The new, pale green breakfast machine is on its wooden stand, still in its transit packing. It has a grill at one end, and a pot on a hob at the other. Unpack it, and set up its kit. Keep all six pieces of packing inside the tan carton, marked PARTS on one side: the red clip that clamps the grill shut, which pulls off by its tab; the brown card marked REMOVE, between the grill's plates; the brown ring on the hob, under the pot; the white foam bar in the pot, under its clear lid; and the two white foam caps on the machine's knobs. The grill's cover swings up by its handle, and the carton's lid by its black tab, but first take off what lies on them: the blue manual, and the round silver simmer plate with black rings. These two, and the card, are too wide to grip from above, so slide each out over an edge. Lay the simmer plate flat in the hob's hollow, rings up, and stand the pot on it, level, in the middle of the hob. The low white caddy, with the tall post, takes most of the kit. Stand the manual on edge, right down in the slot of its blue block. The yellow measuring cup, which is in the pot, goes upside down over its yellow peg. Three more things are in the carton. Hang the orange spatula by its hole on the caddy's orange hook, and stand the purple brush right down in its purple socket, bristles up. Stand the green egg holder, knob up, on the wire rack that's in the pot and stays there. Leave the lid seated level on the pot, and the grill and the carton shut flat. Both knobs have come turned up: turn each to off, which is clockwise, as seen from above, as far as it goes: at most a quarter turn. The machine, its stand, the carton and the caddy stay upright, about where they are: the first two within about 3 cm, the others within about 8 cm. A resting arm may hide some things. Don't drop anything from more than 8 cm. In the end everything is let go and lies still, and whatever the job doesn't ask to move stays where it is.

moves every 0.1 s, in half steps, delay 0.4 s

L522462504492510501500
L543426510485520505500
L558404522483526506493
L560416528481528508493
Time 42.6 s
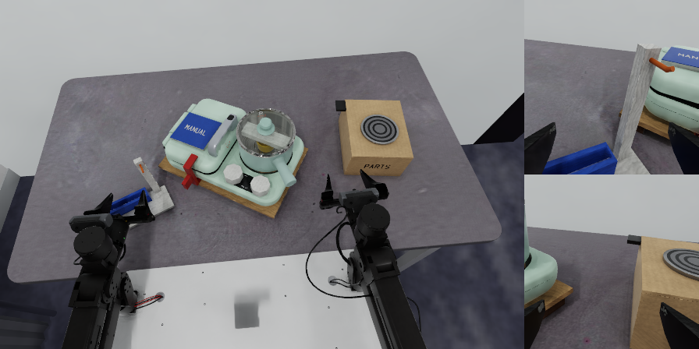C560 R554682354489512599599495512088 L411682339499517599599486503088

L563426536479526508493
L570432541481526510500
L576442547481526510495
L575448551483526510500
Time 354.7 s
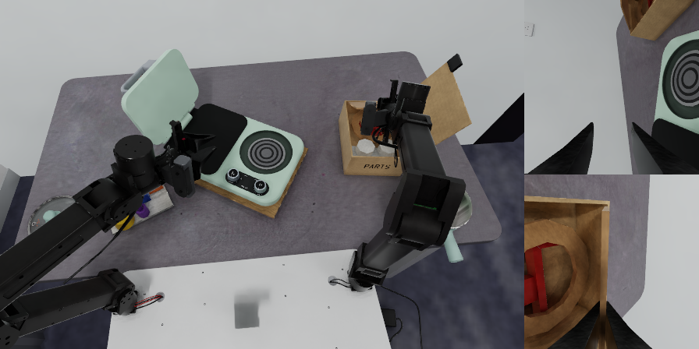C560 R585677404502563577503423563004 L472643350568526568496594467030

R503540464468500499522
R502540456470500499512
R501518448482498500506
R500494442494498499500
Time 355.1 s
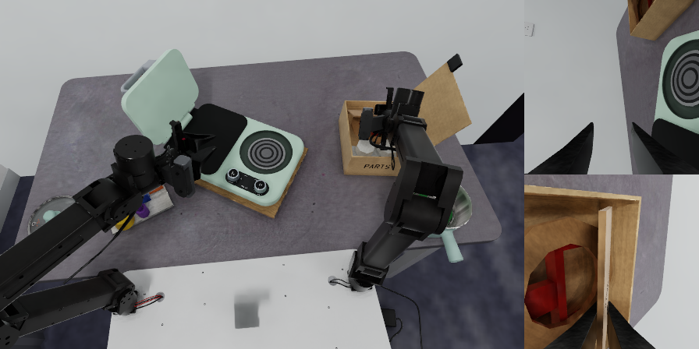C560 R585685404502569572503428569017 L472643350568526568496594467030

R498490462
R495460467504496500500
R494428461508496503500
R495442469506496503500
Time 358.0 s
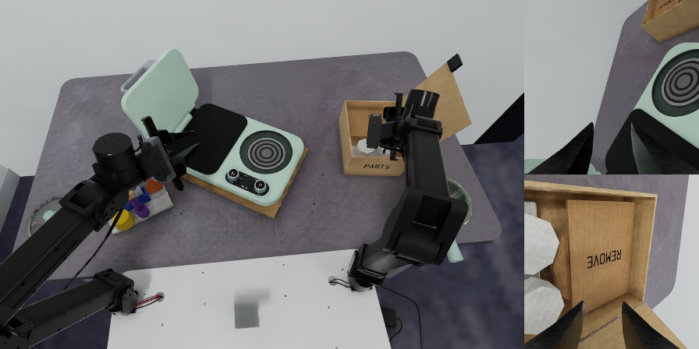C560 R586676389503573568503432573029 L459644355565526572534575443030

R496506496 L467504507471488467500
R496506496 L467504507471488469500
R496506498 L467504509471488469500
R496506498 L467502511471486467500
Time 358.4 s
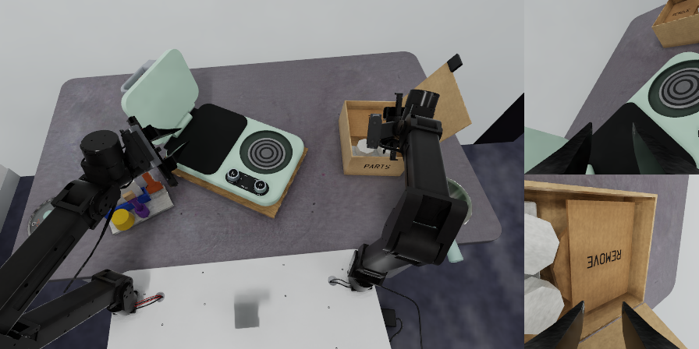C560 R586676389503573568503432573029 L453645357562526574553555435034

R496506496 L469502511471486467500
R496506496 L469500509473486469500
R496506498 L467500509473488469500
R496506498 L467500509473488469500
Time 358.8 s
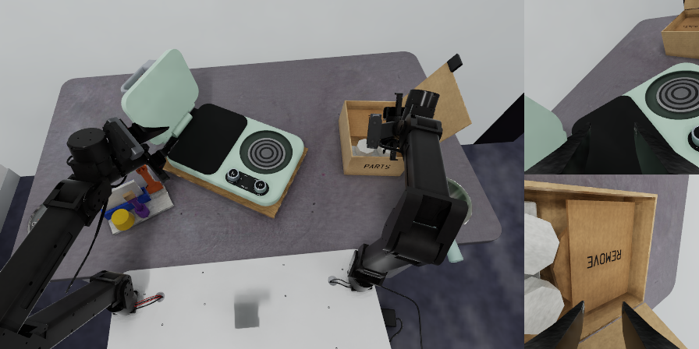C560 R586676389503573568503432573029 L446646359561528574567531433034

R496506496 L469502509473486469500
R496506496 L469502509473486469500
R496506498 L467500511473486467505
R496506498 L467500511473488467505
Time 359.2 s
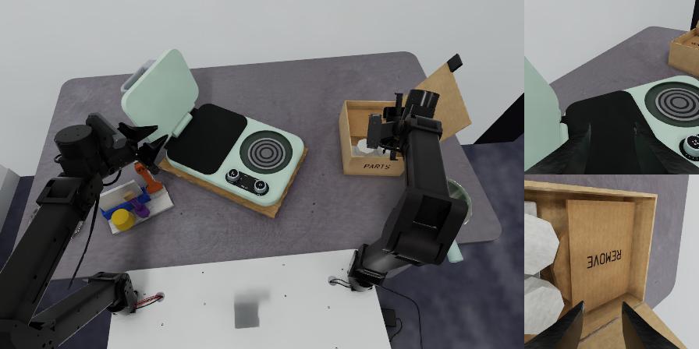C560 R586676389503573568503432573029 L439646361559529575577506437034

R496506496 L467500511473488469500
R496506496 L467502509473486469500
R496506498 L467502509473486469500
R496506498 L467500511473486469500
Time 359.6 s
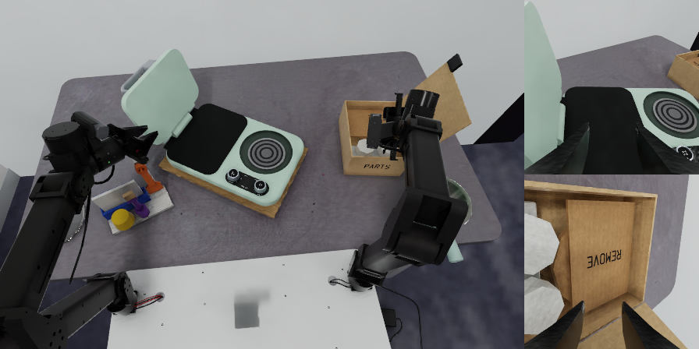C560 R586676389503573568503432573029 L432647364558531575582479446039

R496506496 L467500511473488469500
R496506496 L467500511473488469500
R496506498 L466500515475488467500
R496506498 L464498517477486468500
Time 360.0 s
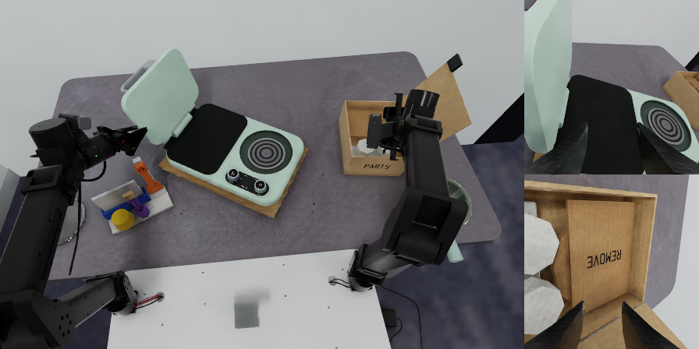C560 R586676389503573568503432573029 L425648366557534575580455460039

R496506496 L460494518479486466500
R496506496 L458490520481488466500
R496506498 L455488526483488464505
R496506498 L453486530486488462505
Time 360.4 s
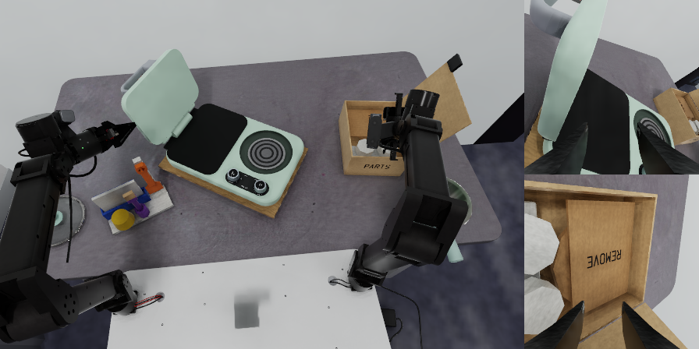C560 R586676389503573568503432573029 L416649369557534575569431479039

R496506498 L446480535492490461500
R496506496 L442476539498490462500
R496506496 L444478539500494460500
R498504498 L448480539500496460500
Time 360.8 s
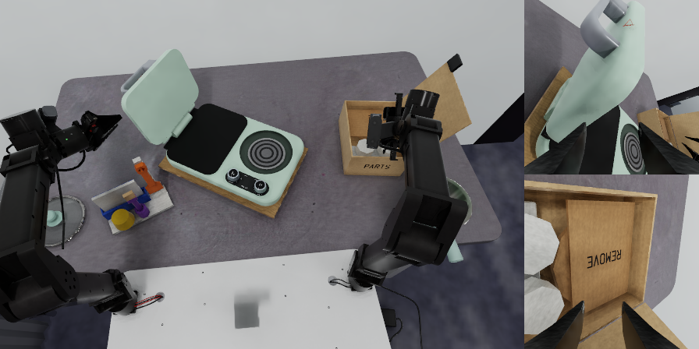C560 R586676389503573568503432573029 L406648375558530576552415494043

R498504498 L462488539498500460500
R498504498 L474492540498502460500
R498504498 L490498539496504459500
R498504498 L500504540494506459500
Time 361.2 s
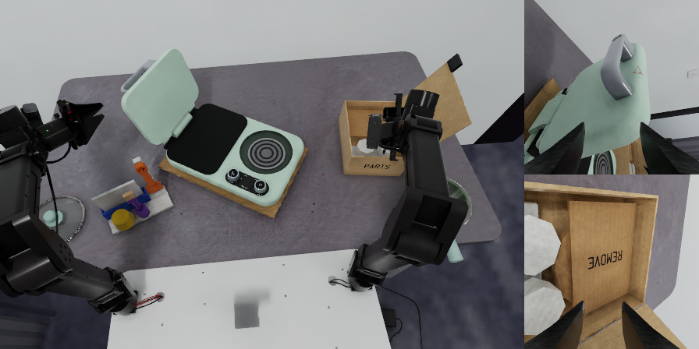C560 R586676389502573568503432573029 L396646382560516578527404499043

R498504498 L517506532493508463500
L522506520493510469500
L521504514494508475500
L517504508496506480500
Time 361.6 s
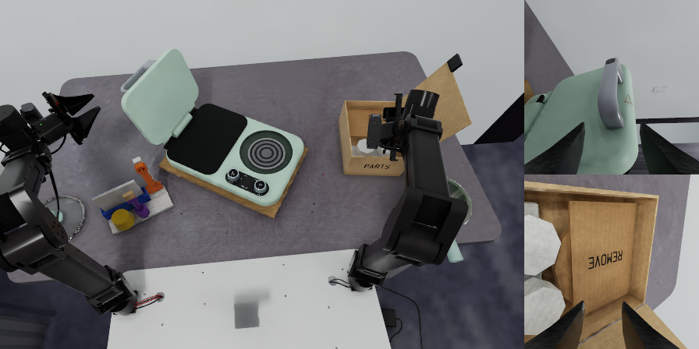C560 R586677389502573568503432573029 L393648390564503576501400503043

L518504506498506484500
L516504504497506486500
L516506504497506488500
L516506504495506487500
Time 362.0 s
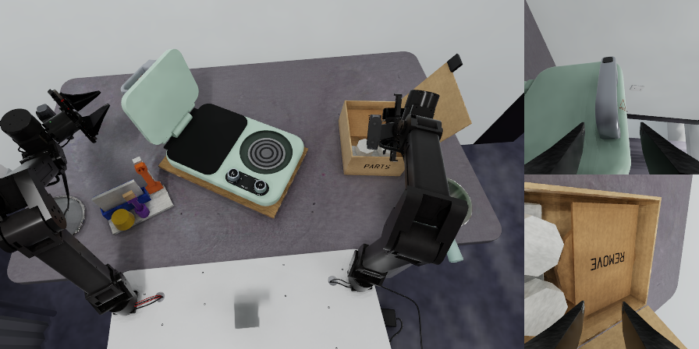C560 R585677389502574567502433574029 L396650392568496573487401507043

L514506503497504490500
L508504503499502494500
hold
hold
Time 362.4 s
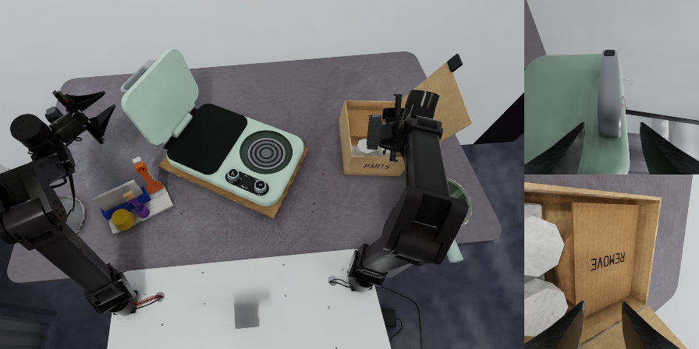C560 R585677389502574567502433574029 L399651392570492571479403511043

hold
hold
hold
hold
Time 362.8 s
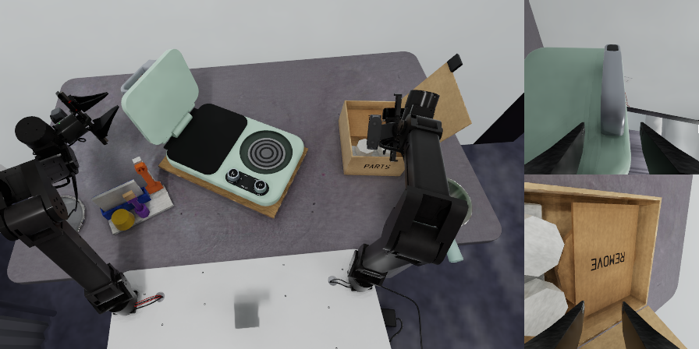C560 R585677389502574567502433574029 L400651392571491570476404512043

hold
hold
L520496522
L542494542
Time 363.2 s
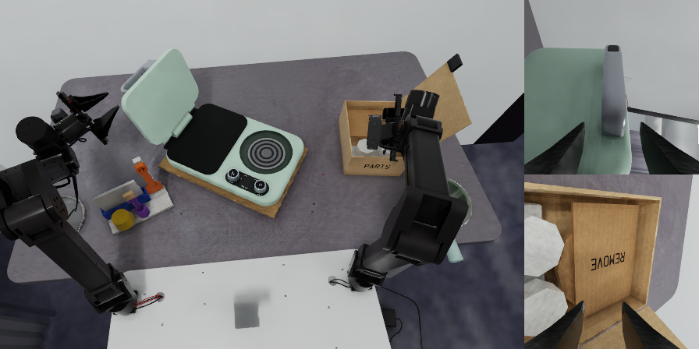C560 R585677389502574567502433574029 L400651392571491570476404512043

L540496540
L527500531
L520498526
L512498517500500500468
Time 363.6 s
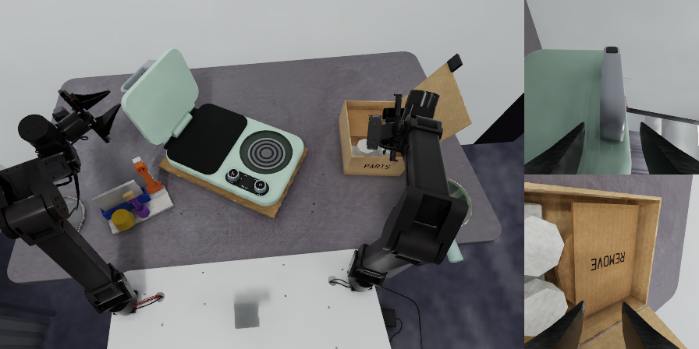C560 R585677389502574567502433574029 L406650397571491569476404511043

L503500506500500500468
L498502502500498500481
L498502500500500500488
L498502502500498500488
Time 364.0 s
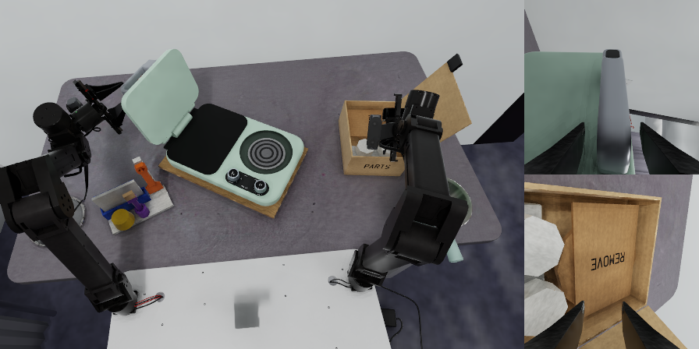C560 R585677389502574567502433574029 L409650401571491569476404512031

L498502500500500500488
L519492492507498515490
L540482480513498529490
L555480473518500540490
L557484471518500540490
L559488471518502540490
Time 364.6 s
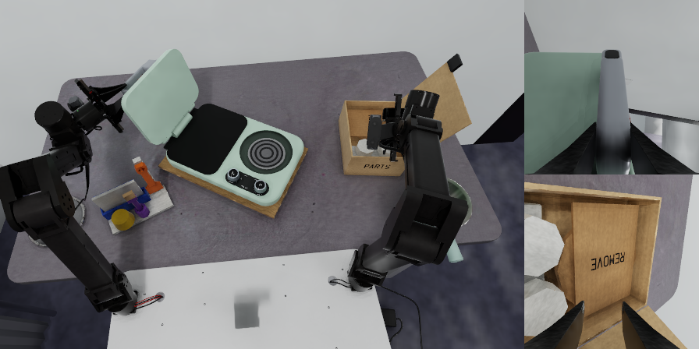C560 R585677389502574567502433574029 L410650401571491570478403510024

L559492471518502540490
L559498471518500542490
L561502472518500542490
L559508471518500540490
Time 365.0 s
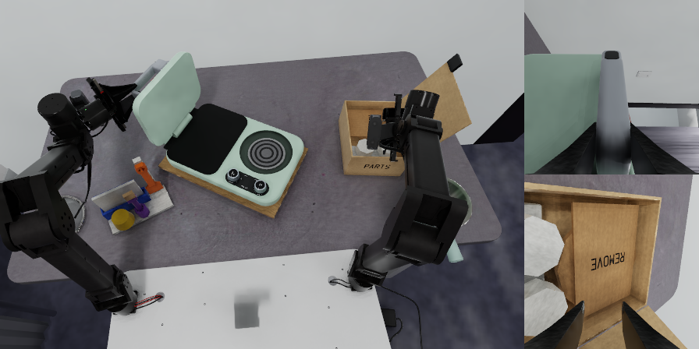C560 R585677389502574567502433574029 L420645396571501570503400498025

L559512471518500540490
L559516471518500540490
L557520473518500540490
L555526475518500540490
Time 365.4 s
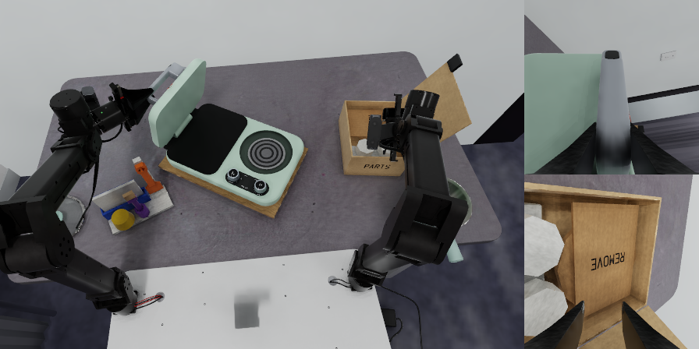C560 R585677389502574567502433574029 L432645390570511570529405486025

L553530475518500540490
L551534475518498540490
L548536477518498540490
L544540478518500540490
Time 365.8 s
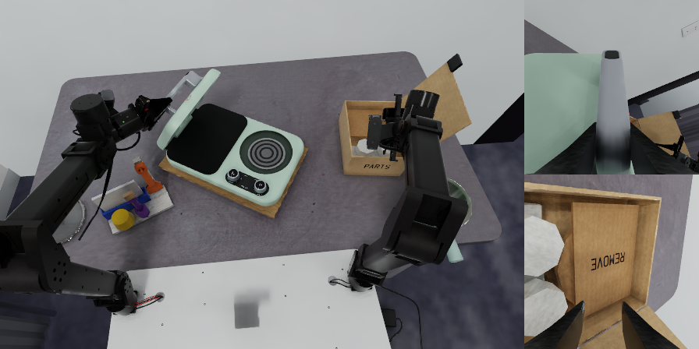C560 R585677389502574567502433574029 L443648385566520572552419475024

L542542480518500540490
L538546482518498538490
L536548483518498538490
L532550485518498538490
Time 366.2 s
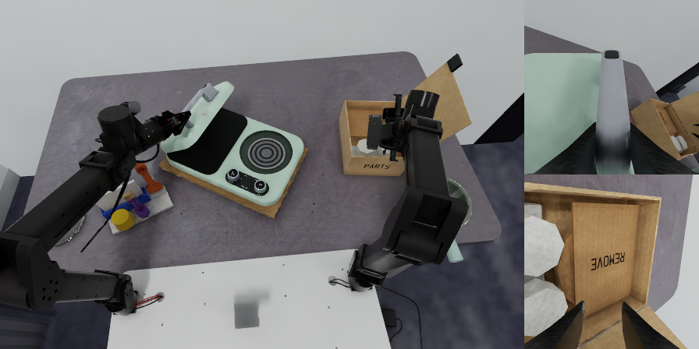C560 R585677389502574567502433574029 L455655379559528576573442464024

L527552487518498538490
L523552488519498536490
L521552490519498536490
L517548492517498534490
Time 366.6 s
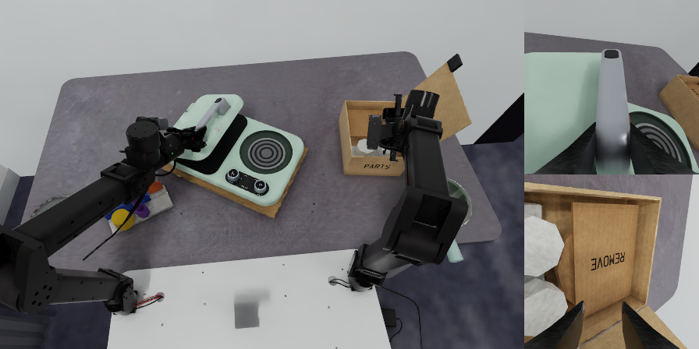C560 R585677389502574567502433574029 L462666375551533579585469458025

L513544493515498530490
L506524497511500515490
L502504498506500505520
L500496498502500500520
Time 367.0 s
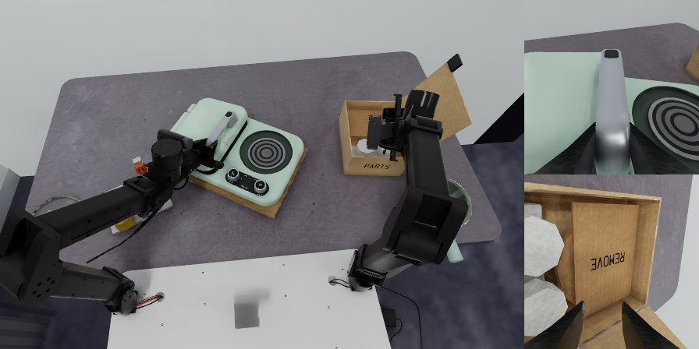C560 R585677389502574567502433574029 L466675373543535583590493456025

L500498498500500500514
hold
L493492485
L488488475
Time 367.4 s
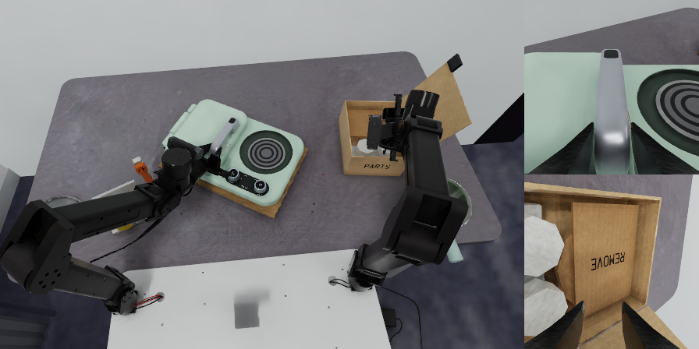C560 R585677389502574567502433574029 L467679373541535584590501456042

L487490473
L488496477
L492496481
L494496483
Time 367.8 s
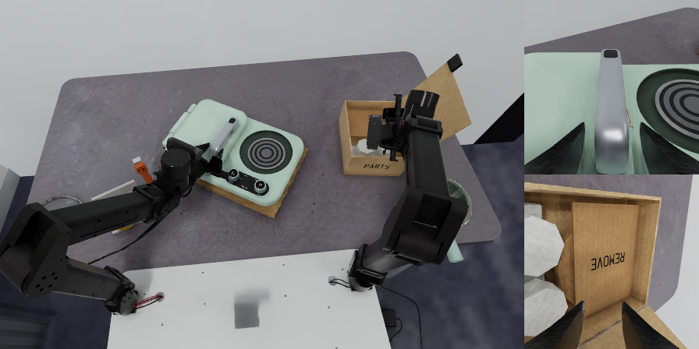C560 R585677389502574567502433574029 L466677371541534585590501456043

L493496485
L493496485
L493496485
L495498487
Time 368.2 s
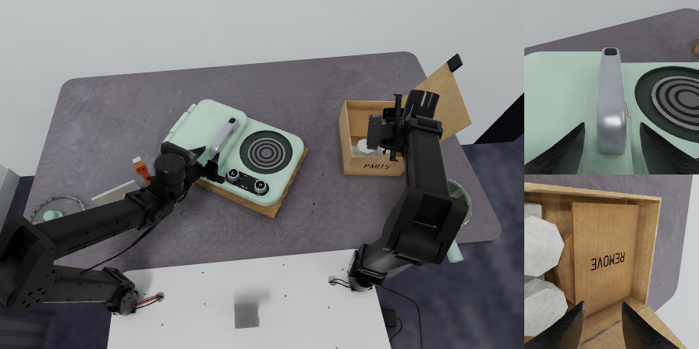C560 R585677389502574567502433574029 L465676367541534585590501456043

L497500494
hold
hold
hold
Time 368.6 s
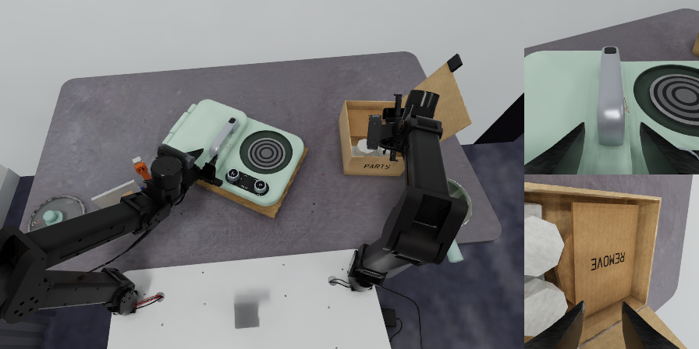C560 R585677389502574567502433574029 L463675365541535585590502456043

R501472494509510509500 L491462471504494496500
R503446486516518520500 L481424444513488495500
R505440486518520524500 L471420441515484495500
R503454490514518523500 L463446450510484497500
R503464492512516521500 L462460454506486499500
R501474494507512515500 L475474471504490498500
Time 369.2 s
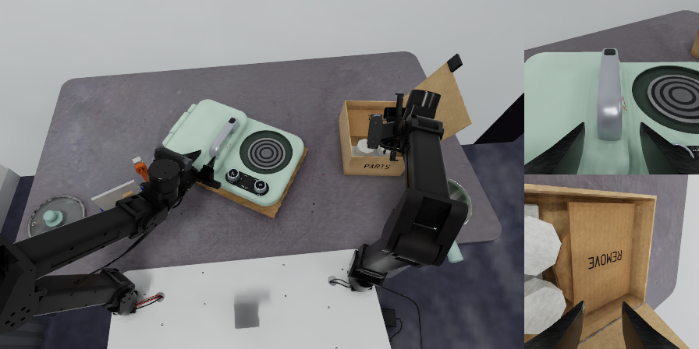C560 R586672388502570571509429570029 L462667359539529587591502458043

R504476498506510517500 L462480478502488500500
R508476503508512521500 L444478477502484500500
R510472503510514523500 L430474473504482500500
R506480503507510515500 L453488483502488502500
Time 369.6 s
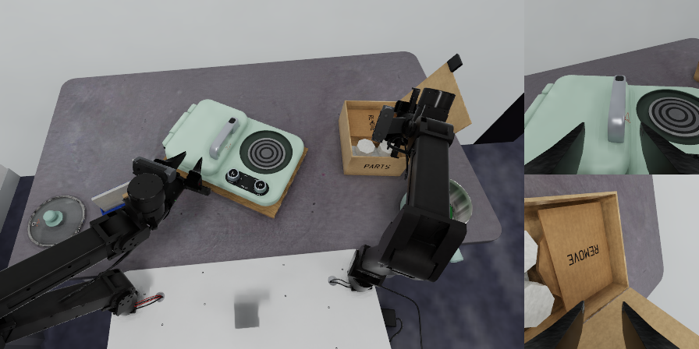C560 R587664386501565576525426562029 L456657351532523592594503467043

R508480505507510515500 L450500495500488504500
R511478507506512519500 L434504502497484506500
R513476509508514523500 L424502501497482508500
R507484507506510517500 L452504499495490506500
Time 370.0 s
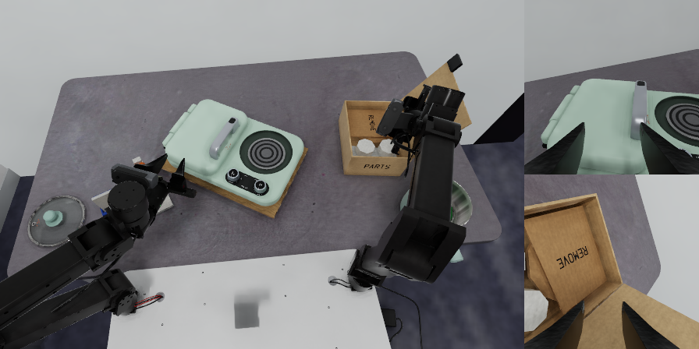C560 R588661387499562579536427558029 L446653347523520595597503475043

R507484507506510517500 L452508501495492508505
R513480509506512519500 L439510506493488507505
R515476511508514523500 L429510507493486507500
R509484509506510517500 L453508506495492506500
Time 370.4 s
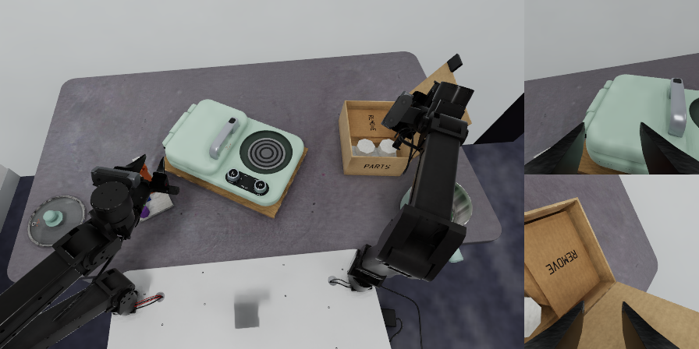C560 R590657388498559581548430552029 L434654348512523597599506487043

R511484509506510517500 L454506500495492506500
R515482511506510521500 L442510496493488505500
R517478512508512523500 L430516493491486505500
R509484507506510517500 L454510494494492503500
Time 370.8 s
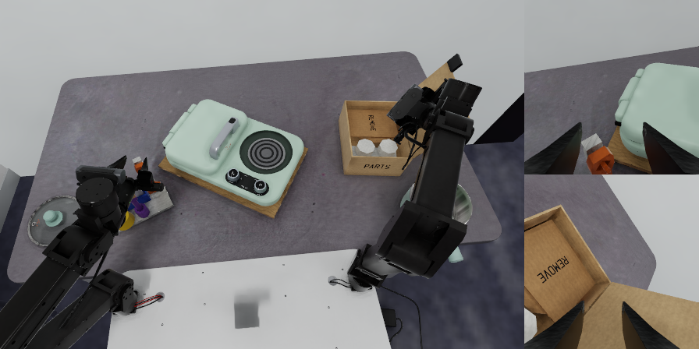C560 R593654390497556583560435546029 L421657349500528596599510497048

R511484509506510517500 L457510488494494501500
R515482511506510521500 L443512483492490501500
R519480514506512523500 L434514480492486501500
R513486509504510516500 L457510484494492501500
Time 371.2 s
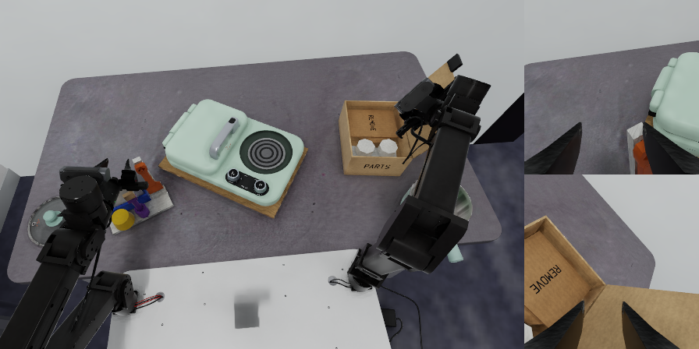C560 R595651391497553585569440540029 L410659349491532594599512505048

R513486509506510517500 L460506478496492500505
R517482510506510521500 L449508469496488498505
R521480512508512523500 L441512464494484497500
R513486509504508516500 L464510476494490497500
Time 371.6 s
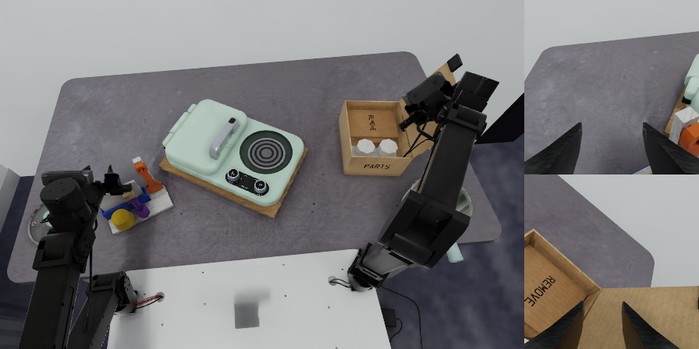C560 R598649393496550586578448534029 L399662346482537591598513514048

R513486507504508516500 L467508471496490498500
R517486508504508520500 L456506458498486496500
R523484508506510525500 L450508451498482496500
R515488507504508518500 L471508467498492496500
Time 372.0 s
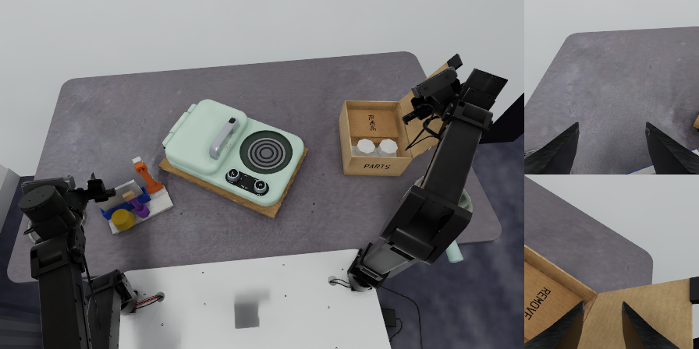C560 R601646395496547588586457528029 L388664340473541587596512524052

R517486508504508518500 L475506463500490496500
R521486510506508521500 L469504451503484494500
R525484508506510525500 L464504440503478492500
R516488506504506516500 L483504466503490494500
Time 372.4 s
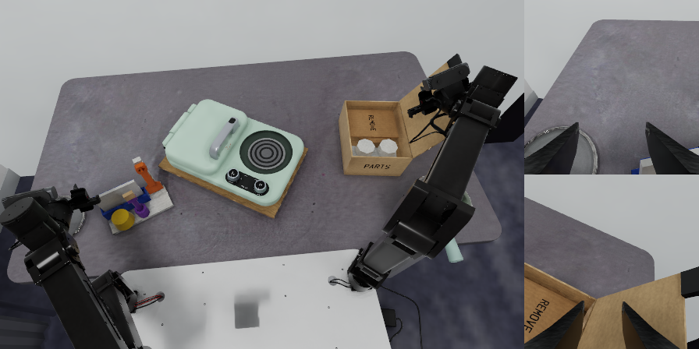C560 R604644396494545589592467522029 L379666332464543583593510536052

R517488508504506518500 L481510472503488494500
R525486512506508525500 L463518464503480490500
R527486511504510524500 L461520462501480490500
R525486510504510524500 L464532482499484488506
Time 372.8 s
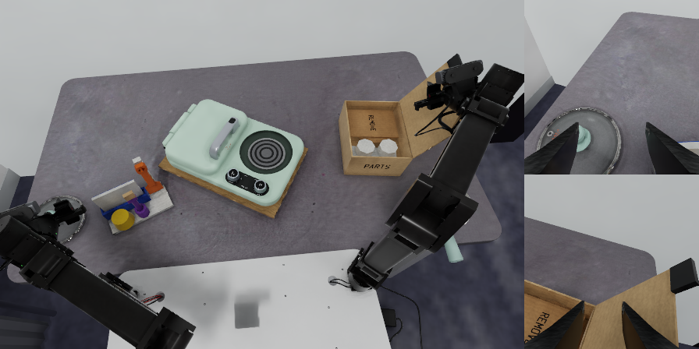C560 R608641397493542591596479517029 L372667323455544577587505548052

R525486510504510524500 L460546498495484485506
R527490511503510526500 L454552502493482485500
R527492513503508526500 L457552512493482489500
R529492515504508524500 L465554525491486491500
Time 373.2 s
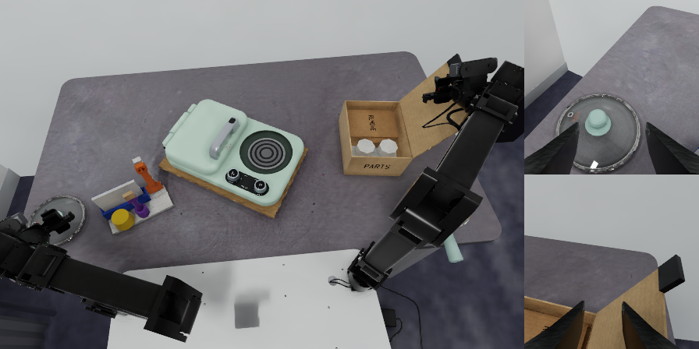C560 R612639399492538592599493512029 L365672317448548571581499559055

R529494515504508524500 L467556529491486491500
R519494510502506516500 L476532518494488495500
R521500514500506518500 L486532523494488499500
R524502518500506518500 L491542529492490501500
